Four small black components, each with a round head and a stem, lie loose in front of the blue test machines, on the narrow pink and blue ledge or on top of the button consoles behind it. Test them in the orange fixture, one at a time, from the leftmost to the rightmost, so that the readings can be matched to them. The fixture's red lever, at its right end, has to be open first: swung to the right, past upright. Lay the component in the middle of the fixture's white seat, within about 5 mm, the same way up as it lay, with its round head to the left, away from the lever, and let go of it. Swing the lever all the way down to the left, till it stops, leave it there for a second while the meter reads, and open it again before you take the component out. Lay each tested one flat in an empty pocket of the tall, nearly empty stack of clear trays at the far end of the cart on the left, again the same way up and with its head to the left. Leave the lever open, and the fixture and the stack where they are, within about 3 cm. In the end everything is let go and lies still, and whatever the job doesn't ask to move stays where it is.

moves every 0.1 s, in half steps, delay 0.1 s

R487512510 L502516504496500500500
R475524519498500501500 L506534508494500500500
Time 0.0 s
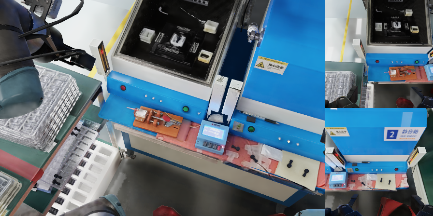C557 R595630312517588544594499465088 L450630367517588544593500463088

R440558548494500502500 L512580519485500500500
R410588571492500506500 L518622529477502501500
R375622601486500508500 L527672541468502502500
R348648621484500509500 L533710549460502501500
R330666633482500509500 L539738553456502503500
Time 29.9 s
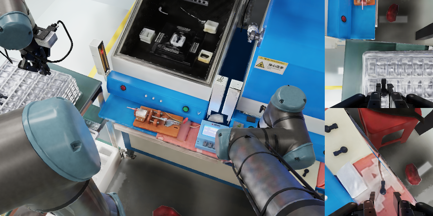C557 R579724351500600500415500448035 L408676398500600500467500406013

R501504497 L484498504
L493498503
L496498502
hold
hold
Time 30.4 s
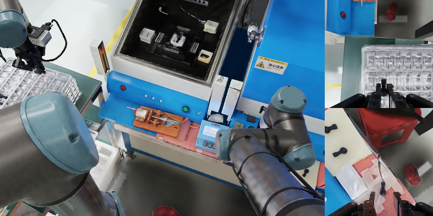C557 R580725351500600500415500448035 L405676398500600500467500406013

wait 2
L499510503
L498522505500498500490
L496540506
L496556506500496500490
L497558503
L498554501
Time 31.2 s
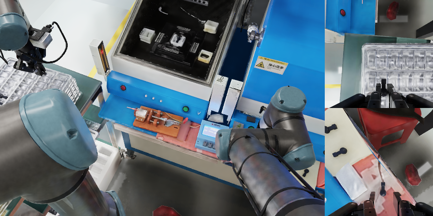C557 R580725351500600500415500448035 L405679399500600500467500406013

L500540500
L500526500
L500516500
L500508500
L500506500
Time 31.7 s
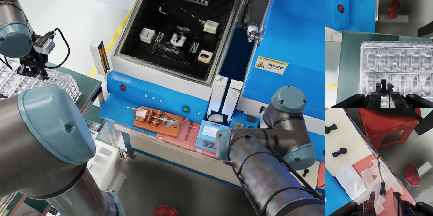C557 R580725351500600500415500448035 L404684400500600501468501405013

hold
hold
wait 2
R502516499 L501502497498498501521
R503536497 L501500497498500501521
R503548497 L502500499500500500521
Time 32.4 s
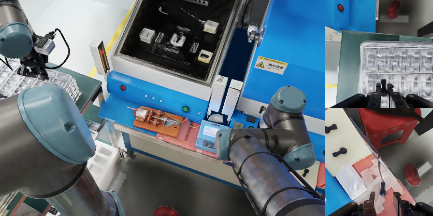C557 R580725351500600500415500448035 L404685400500600500468500405013

R501558493 L502500499500500500521
R502546495 L500480500500500500516
R502532495 L500460500
R503520497 L500440500
R503512497 L500424500
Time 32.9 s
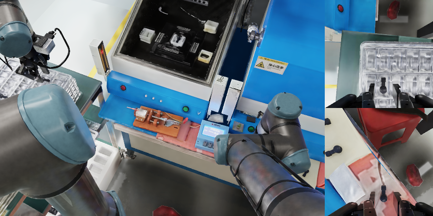C557 R580731351500600500415500448035 L404684399500600500469500405034

R503508497 L500438500
R501504497 L500454500
R501504497 L500472500
L500484500
L500492500
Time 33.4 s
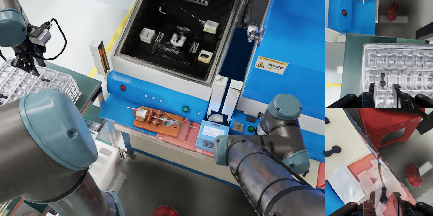C557 R580732351500600500415500448035 L404676399500600500469500405034

hold
hold
hold
L500504500
L500504500
L500504500
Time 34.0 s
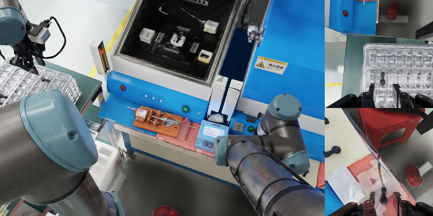C557 R580733350500600500415500448035 L404674399500600500469500405034

hold
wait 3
R500498500500498500466 L509484501
R500498500500498500466 L517466499499500498500
R500498500500498500466 L548438502497500493500
L578416505495498489500
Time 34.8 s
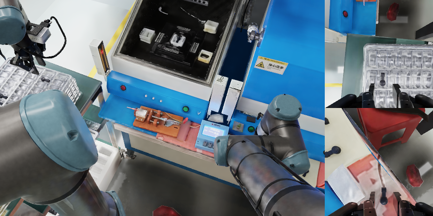C557 R580733350500600500415500448027 L405674399500600500469500405034

R500498500500498500480 L603432508494498485500
R500498500500500500488 L620456507492498482500
R498480501500500500487 L611486506493498483500
R498462501500500500487 L597508505494498485500
R471440510500494500490 L602548506494498485500
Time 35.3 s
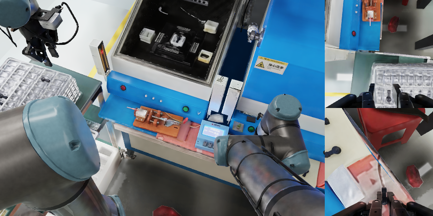C557 R580733350500600500415500447013 L418666400507600497469499405034

R445422518500490500490 L611582506493498483500
R388408533500478500490 L613628506493498483500
R341400546500470500490 L610660505493498483500
R301398558500460500490 L588652503495498487500
R274396567502456499490 L565632501496498491500
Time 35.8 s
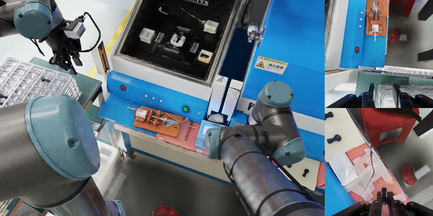C557 R569721353500600499419500441013 L435680401516599493470498405034

R255408577502452499490 L543592500498498494500
R245422585503450501490 L526556500
R239448596501448502490 L515530500
R238474603500446500490 L506514500
R240506613500446500490 L504506500
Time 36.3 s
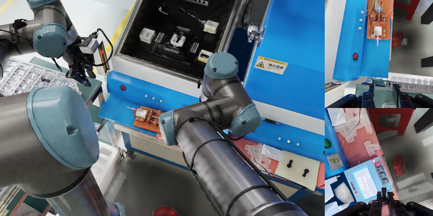C557 R537709364501600500434500425013 L441693402519598492471498404034

R244530618500446500490
R257548619500448500490
R271558616500452500490
R314566596500460500490
R352572576500468500490
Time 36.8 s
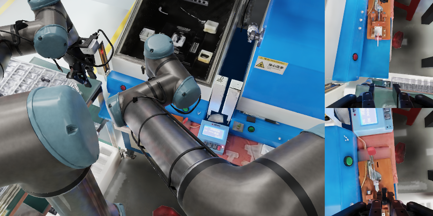C557 R497712383500600500460500408013 L441694402519598492471498404034

R403572548500480500490
R440570529500488500490
R466552516500494500490
R482534509
R491520504
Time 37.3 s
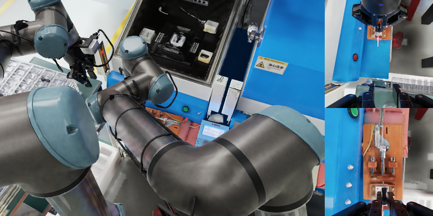C557 R483722391501600500470500405013 L442694402519598492471498404034

R494510502
R496506502
R496504502
R496502502
hold
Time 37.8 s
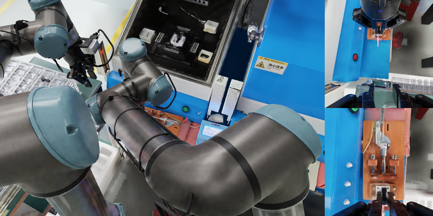C557 R482724391501600500470500405013 L442694402519598492471498404034

hold
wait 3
R500500500500500500534
R500500500500500500534
R500500500500500500534
R500500500500500500534
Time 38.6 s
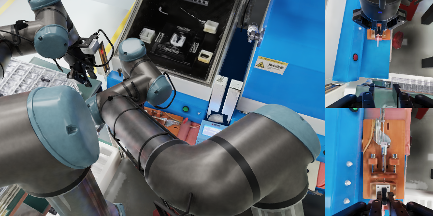C557 R481724391500600500470500404018 L442694402519598492471498404034

R502482499500500500523
R502466499500498500508
R515428494502484499500
R529390490506468498500
R553382482509440496500 L512506497499500498500
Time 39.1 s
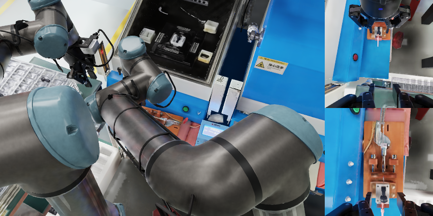C557 R482721391501600500472500404047 L442694402519598492471498404034

R574382476512416493500 L524512496
R597404467513396488500 L555536491498500494500
R610424461515382485500 L582558488497500493500
R598446464514392486500 L595586485496500491500
R585464469512408487500 L600606485496500491500
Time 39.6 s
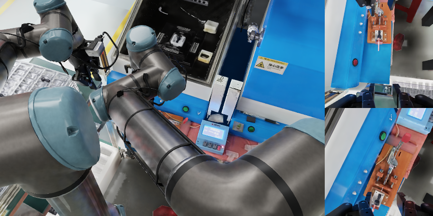C557 R493705387503600507516506401047 L447697401521597492471498404034

R574476474510420487500 L583600485497500493500
R568482476507428486500 L565590489
R581488471508412482500 L542564491
R597492467510394477500 L526540494
R602508465509390475500 L514524497
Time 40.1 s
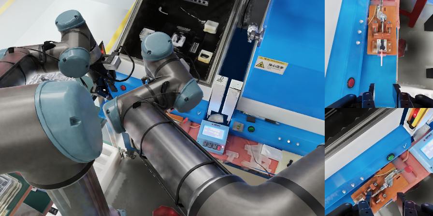C557 R504701383506599514558508419047 L458710399524597491471498404034

R602524465508390473500 L508512499
R592560471507404475500 L504508498
R580590478506418478500 L504504498
R559596491504442483500 L502504499
R541594500503464490500 L502504499
